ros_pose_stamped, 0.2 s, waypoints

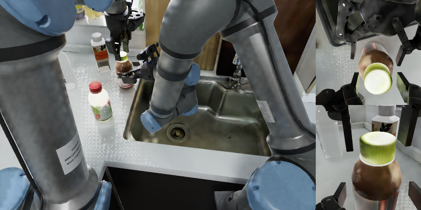R 545 91 288, 53 78 -34, 83 -56 0, 87. L 548 98 359, 0 0 -100, -91 41 0, 56. Camera -163 -34 840, 68 0 -74, -1 -100 -1
right_pose: {position: {x: 0.5451, y: 0.0914, z: 0.2878}, orientation: {x: -0.722, y: -0.386, z: -0.508, w: 0.268}}
right_gripper: {position: 0.0869}
left_pose: {position: {x: 0.5485, y: 0.0983, z: 0.3588}, orientation: {x: 0.541, y: -0.841, z: -0.001, w: 0.002}}
left_gripper: {position: 0.0557}

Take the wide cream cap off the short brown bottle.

right_pose: {position: {x: 0.5502, y: 0.1001, z: 0.2839}, orientation: {x: -0.722, y: -0.385, z: -0.508, w: 0.268}}
right_gripper: {position: 0.0836}
left_pose: {position: {x: 0.5477, y: 0.0983, z: 0.3558}, orientation: {x: 0.541, y: -0.841, z: -0.001, w: 0.002}}
left_gripper: {position: 0.0512}
